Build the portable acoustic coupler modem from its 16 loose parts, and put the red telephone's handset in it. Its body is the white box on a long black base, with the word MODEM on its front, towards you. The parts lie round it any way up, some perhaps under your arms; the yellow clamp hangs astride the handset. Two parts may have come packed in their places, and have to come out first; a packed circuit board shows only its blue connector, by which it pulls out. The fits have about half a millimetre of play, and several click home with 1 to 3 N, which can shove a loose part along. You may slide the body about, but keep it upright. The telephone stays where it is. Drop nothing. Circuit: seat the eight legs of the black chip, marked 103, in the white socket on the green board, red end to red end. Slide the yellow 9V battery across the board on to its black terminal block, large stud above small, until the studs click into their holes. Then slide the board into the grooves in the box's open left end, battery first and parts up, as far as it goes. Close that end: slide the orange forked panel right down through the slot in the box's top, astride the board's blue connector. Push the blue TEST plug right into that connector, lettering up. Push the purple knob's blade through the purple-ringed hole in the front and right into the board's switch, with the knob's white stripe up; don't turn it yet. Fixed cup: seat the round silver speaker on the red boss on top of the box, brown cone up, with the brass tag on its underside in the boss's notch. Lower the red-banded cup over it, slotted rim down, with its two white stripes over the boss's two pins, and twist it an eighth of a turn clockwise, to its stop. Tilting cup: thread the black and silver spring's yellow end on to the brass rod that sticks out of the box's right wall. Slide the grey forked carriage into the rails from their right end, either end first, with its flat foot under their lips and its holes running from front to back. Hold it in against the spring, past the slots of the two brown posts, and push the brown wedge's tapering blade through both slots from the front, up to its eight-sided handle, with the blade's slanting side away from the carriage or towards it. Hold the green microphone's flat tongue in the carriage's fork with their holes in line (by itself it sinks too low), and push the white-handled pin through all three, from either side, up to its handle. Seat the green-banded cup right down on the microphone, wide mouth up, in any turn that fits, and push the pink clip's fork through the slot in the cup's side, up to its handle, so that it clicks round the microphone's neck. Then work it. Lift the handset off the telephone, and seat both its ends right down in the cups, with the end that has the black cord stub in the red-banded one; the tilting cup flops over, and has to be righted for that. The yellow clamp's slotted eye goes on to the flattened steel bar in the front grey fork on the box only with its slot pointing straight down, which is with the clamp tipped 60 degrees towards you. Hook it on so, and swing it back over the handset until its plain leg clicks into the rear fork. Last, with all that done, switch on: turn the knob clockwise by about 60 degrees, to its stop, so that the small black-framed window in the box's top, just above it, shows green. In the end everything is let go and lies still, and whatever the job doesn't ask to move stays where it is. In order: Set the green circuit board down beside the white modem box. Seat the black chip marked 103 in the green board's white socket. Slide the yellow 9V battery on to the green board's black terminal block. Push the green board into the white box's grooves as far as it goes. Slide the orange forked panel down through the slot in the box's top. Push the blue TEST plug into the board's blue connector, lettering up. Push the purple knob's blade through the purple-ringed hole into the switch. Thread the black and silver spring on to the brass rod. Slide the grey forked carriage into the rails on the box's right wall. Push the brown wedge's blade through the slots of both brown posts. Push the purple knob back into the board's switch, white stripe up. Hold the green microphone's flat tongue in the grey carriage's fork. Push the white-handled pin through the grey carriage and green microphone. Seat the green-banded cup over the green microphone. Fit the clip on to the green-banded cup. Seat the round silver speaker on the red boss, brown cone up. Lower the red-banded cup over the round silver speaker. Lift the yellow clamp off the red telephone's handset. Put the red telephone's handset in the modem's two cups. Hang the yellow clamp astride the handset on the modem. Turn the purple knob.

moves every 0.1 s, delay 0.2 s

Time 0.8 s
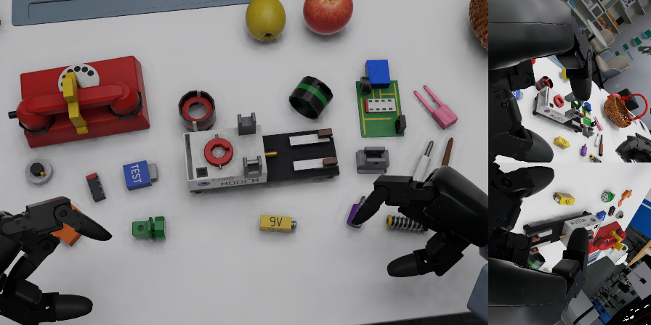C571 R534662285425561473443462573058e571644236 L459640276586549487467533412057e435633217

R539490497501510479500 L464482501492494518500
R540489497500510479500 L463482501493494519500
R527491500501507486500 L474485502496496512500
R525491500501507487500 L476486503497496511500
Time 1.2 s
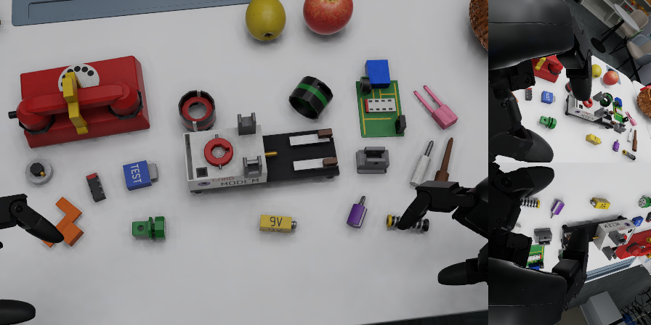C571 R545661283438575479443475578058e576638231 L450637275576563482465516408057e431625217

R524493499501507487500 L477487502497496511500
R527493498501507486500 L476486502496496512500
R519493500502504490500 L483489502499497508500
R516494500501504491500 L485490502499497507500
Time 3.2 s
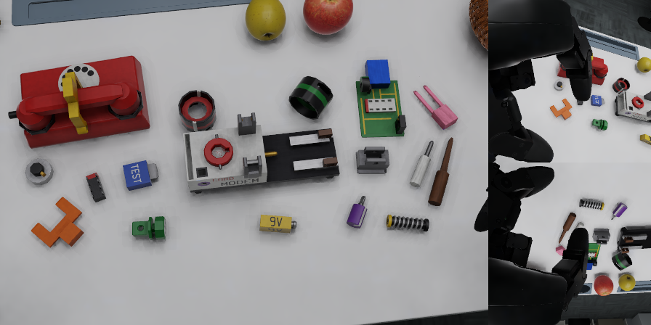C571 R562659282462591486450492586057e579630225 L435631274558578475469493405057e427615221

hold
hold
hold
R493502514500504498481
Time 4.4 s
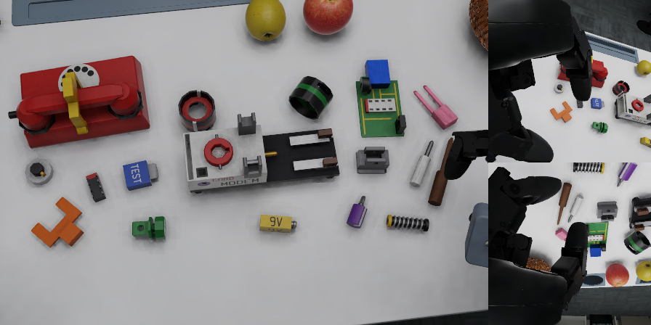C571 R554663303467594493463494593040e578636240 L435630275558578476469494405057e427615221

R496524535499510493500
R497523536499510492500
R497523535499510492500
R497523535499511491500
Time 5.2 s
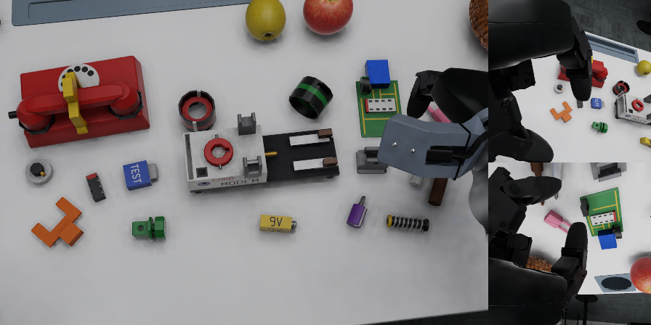C571 R549678327477597498487499599040e567643261 L435630275558578476469494405057e427615221

R499511514501505493500
R498509512502503494500
R498505512502502495500
R497503511502501495500
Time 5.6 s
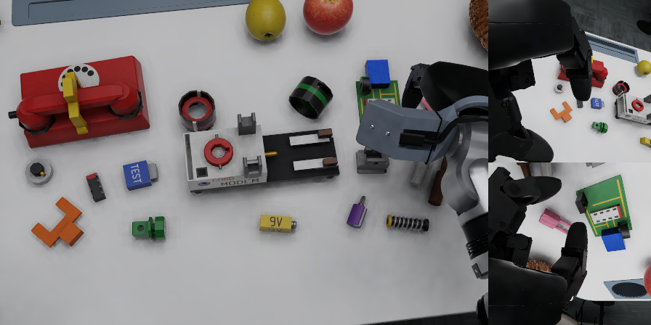C571 R549684331481598498496501600040e562644266 L435630275558578476469494405057e427615221

R496502511502501495500
R496502510502501495500
R496502510503500495500
R496501510503500495500
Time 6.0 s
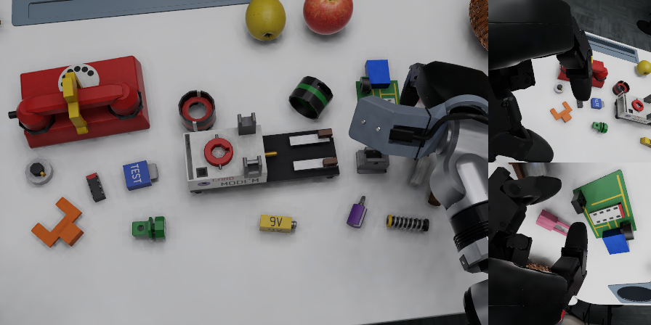C571 R549687333483599499500501600040e559644268 L435630275558578476469494405057e427615221

R496498509502499496500
R495495508502498497500
R496494507502497497500
R495494506503497497500
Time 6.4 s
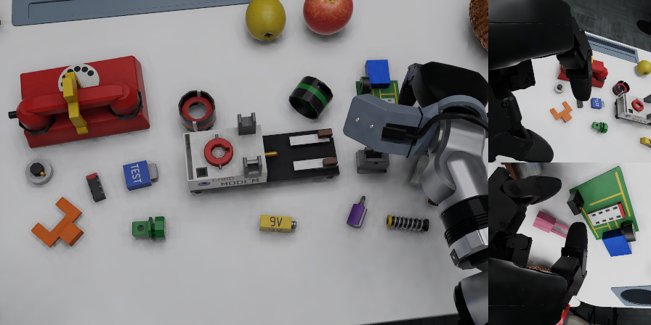C571 R550688334485599499502501600040e558645269 L435630275558578476469494405057e427615221

R495494506503497497500
R494493507503497497500
R495494506502497498500
R497496504
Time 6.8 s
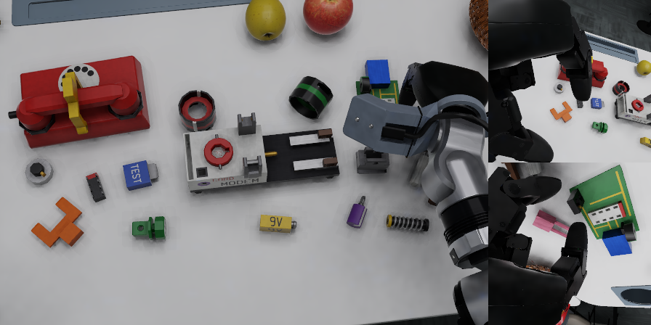C571 R549688334486599500501500600040e558644269 L435630275558578476469494405057e427615221

R498498501
hold
hold
hold
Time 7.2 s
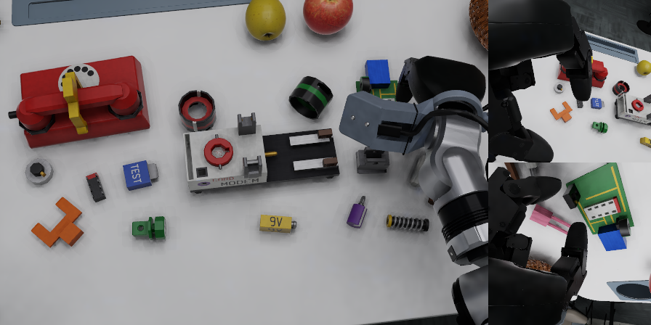C571 R548687336487599502499498600040e557644270 L435630275558578476469494405057e427615221

hold
R501506499500501499494
R501510499500501499494
R502513498
R502512498
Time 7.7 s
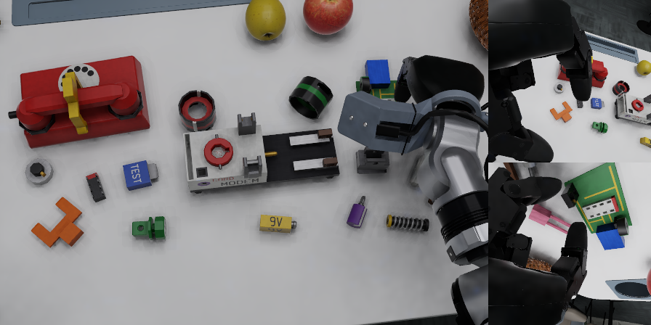C571 R548688335487599502500498600037e557644270 L435630275558578476469494405057e427615221

R501507499
R500506500
R499506501
R499508500
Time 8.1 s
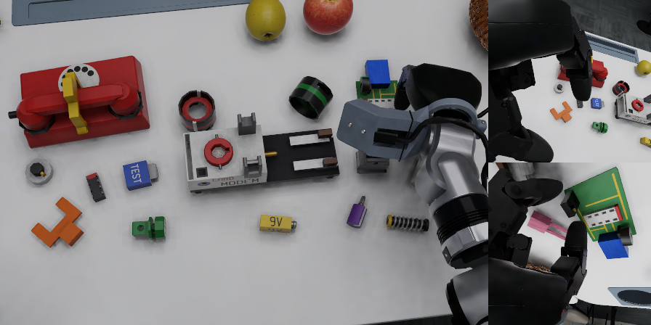C571 R549691335489599502500498600036e556645270 L435630275558578476469494405057e427615221

R499508500
R499505500
R499503500
hold
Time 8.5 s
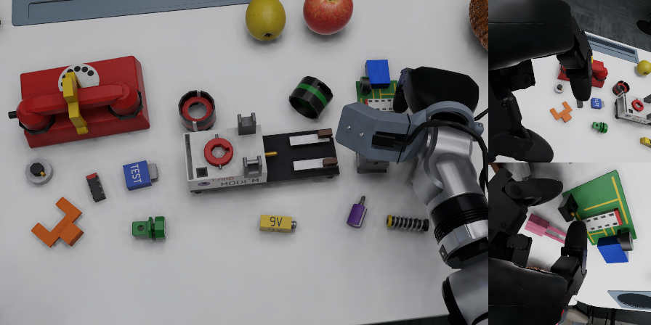C571 R549693335489599502500498600036e555645271 L435630275558578476469494405057e427615221

hold
hold
hold
R499500500499500501471
R499500500500500500471
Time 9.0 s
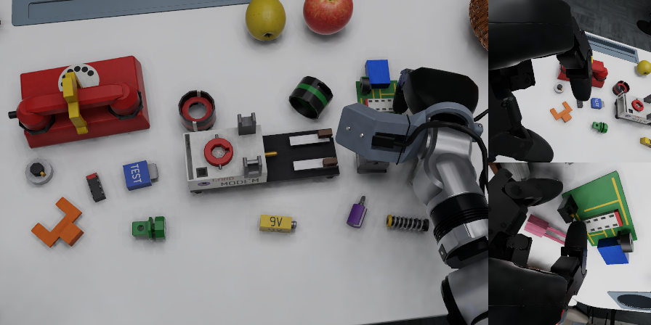C571 R549693335489599502500498600036e555645271 L435630275558578476469494405057e427615221

R499500500500500500479
R500500500500500500491
R500500500500500500491
R500500500500500500491
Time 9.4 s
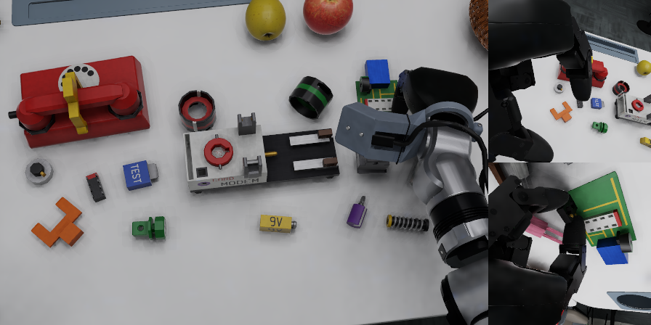C571 R549693335488599502500498600018e555645271 L435630275558578476469494405057e427615222

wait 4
L505510510500501502490
R500498500 L510519520501503503490
R500498500 L514527527501504504492
R500498500 L510522517500503502500
R501497500 L515519516499503503500
R501497500 L521515519501504504500
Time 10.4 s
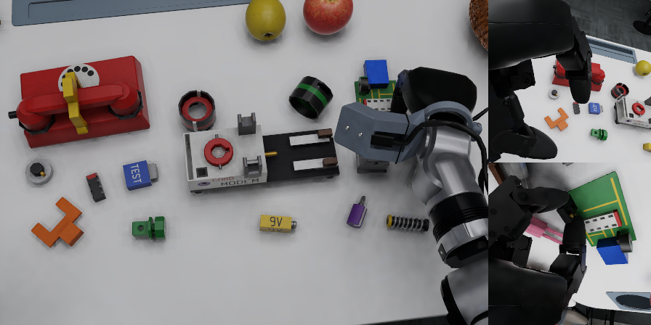C571 R548693335488599501500499600018e555645271 L439637283554581476465495406049e426613227

R501496500 L529515524502506505500
R502497501 L520513515500503503500
R503497500 L522511513499503503500
R503497500 L527508516501504504500
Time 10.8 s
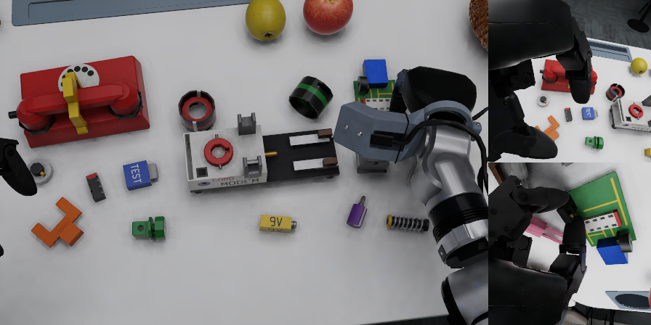C571 R548692335488599501500499600018e555645270 L447640290548584475460495408049e425610233

R502495501 L535506521502506506500
R501496501 L523509511499503503500
R502496500500499500490 L522513509497503504500
R501495500501498500490 L526511511498504505500
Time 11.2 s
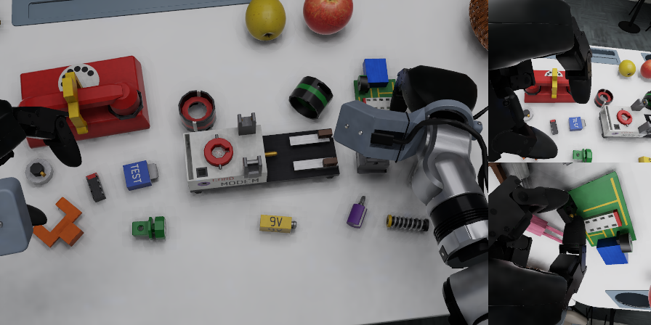C571 R548692335487599501500499600018e556645270 L456640297543587477454498411049e425609240

R500494500501497500490 L536504517501507507500
R499495500 L522507509499504507500
R498493499501496501490 L522506509499505508500
R497491498502494502490 L527502512501506508500
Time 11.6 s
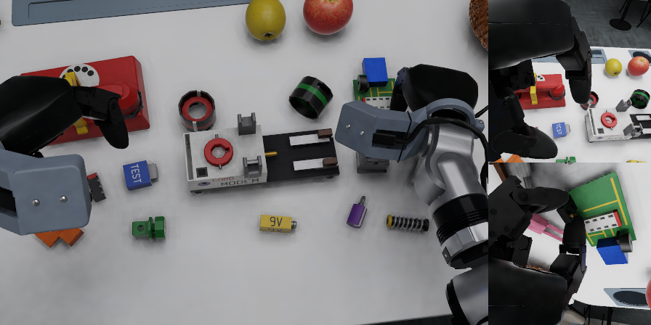C571 R547690335487599501497499600018e557645270 L466641302538589474449497414049e426615248

R495489498502492502490 L537498517504508509500
R495491500502494502490 L523501511502505508500
R493490499502493502490 L523501511502506509500
R491488497502492503490 L528499513504508509500
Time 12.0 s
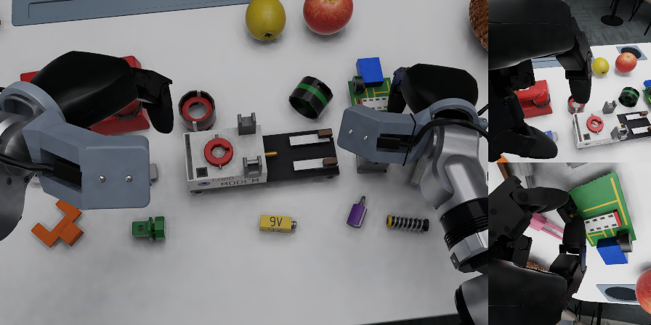C571 R546688334485599501490498599018e559645268 L476641306529592473442494419049e430619259

R489485496503490503490 L535496516506510510500
R488486496503491504490 L531504513506510512500
R490487497502492503490 L530510511506512513500
R492488497502494503490 L519509507505508510500
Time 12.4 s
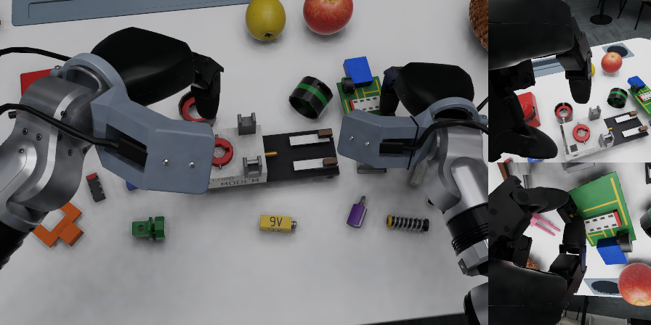C571 R542685332482598501480496598018e560645267 L487641310517595474434491426049e436620268

R493489498502495502490 L508504504504504506500
R493489497502495502490 L501499503503501503500
R493489497502495502490 L502496503503501501500
R492488496502494503490 L502495502503501501500
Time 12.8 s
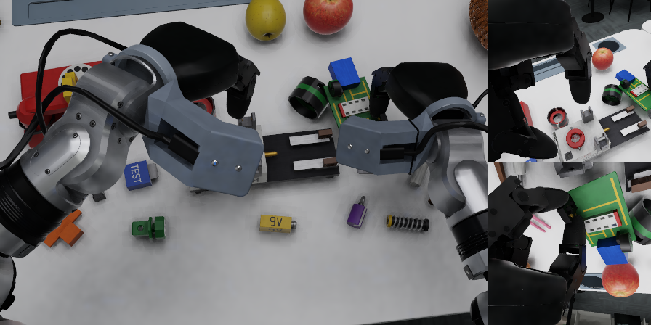C571 R539681330480598500473494596018e562645265 L491644312508596474430487430049e440620273

R490488496502494503490 L503494502503501501500
R488485494503493503490 L502496502
R485482493503491504490 L501497501
R479478489503489505490
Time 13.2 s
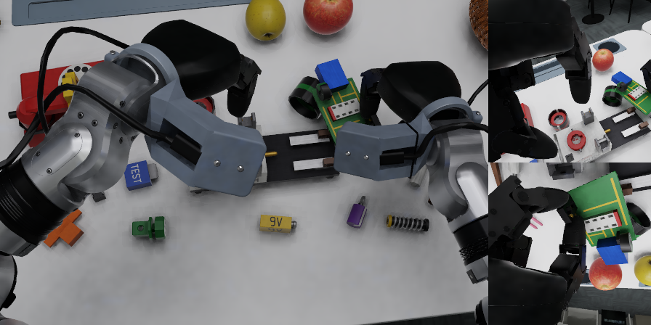C571 R535678328477597500465492594018e563645264 L491644312507597476430487430049e440620273

R474474487503487505490
R481479490503490504490
R481479488503490504490
R478479485503489505490
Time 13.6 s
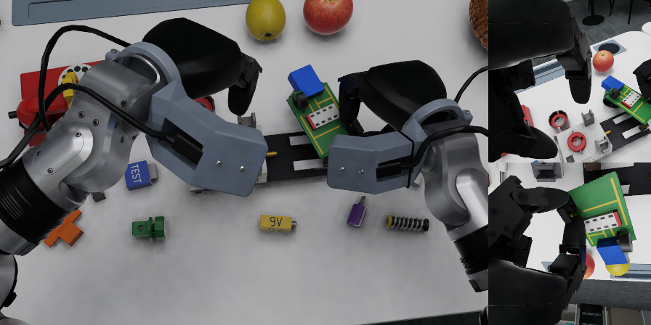C571 R527671323472596498453488587018e563645263 L491643312506597476430488430049e440620273

R473475482503487505490
R473475480503487505490
R473478478503487505490
R475480478502488505490
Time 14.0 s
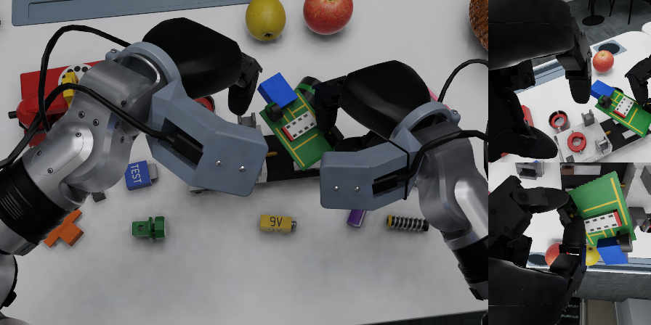C571 R519664317469595496441484579018e564645262 L491643312506597476430488430049e440620273

R483485484502492504490
R489491484501493504490
R493496483501494503490
R495497482501494503490
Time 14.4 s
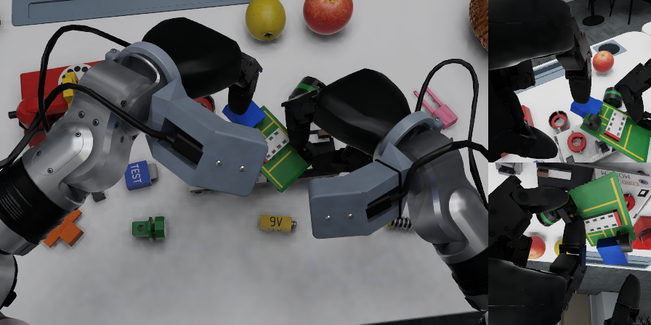C571 R512659310465594494433479571018e563646261 L491643312506597477430488430049e440620273

R496496486502495502490
R497496488501496502490
R498497491501497502490
R499498491
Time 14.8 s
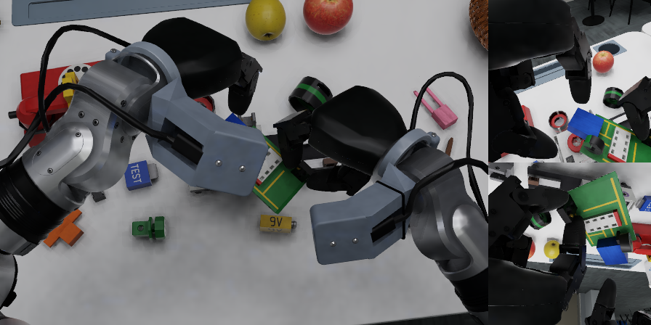C571 R510658304463593492429477566018e564647258 L491643312506597477430488430049e440620273

R499498492501498502490
R499498493
R499498494501498501490
R500498496
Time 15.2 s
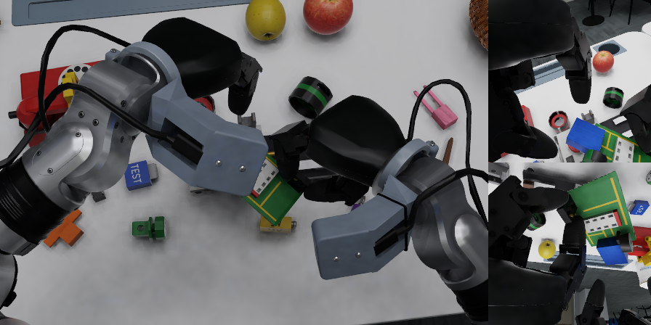C571 R510658301463592491427476564018e565647257 L491643312506597477430488430049e440620273

R501499498
hold
hold
hold
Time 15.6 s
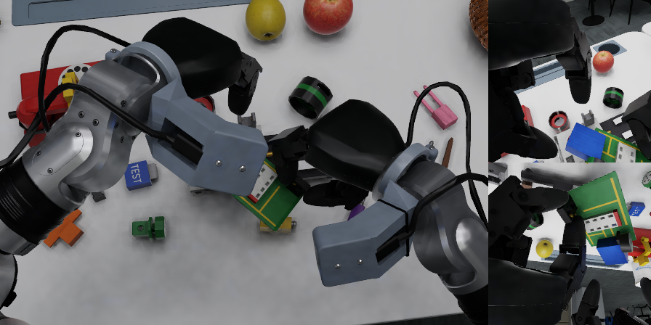C571 R509658300463592492426476563018e565647256 L491643312506597477430488430049e440620273

hold
hold
hold
hold
hold
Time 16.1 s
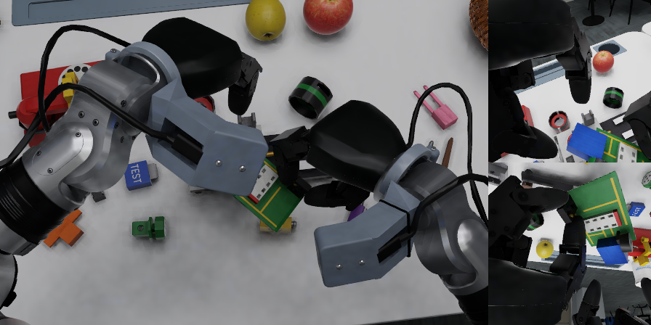C571 R510658300462592492427476563018e565647256 L491643312506597477430488430049e440620273

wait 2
L500506499
L500512498501500499500
L500512498
L500512497
L499511498
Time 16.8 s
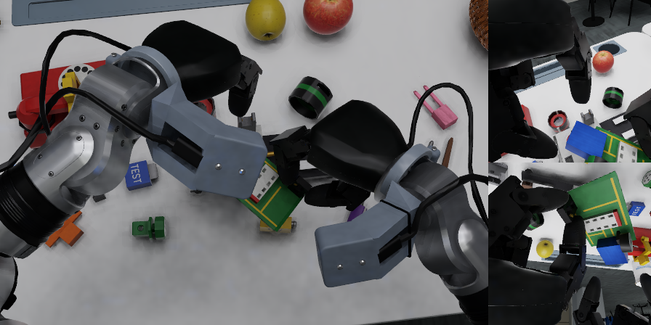C571 R510658300462592492427475563018e565647256 L492645312508597477430489430049e440621273

L499513497
L499511498
L500510498
L500510498
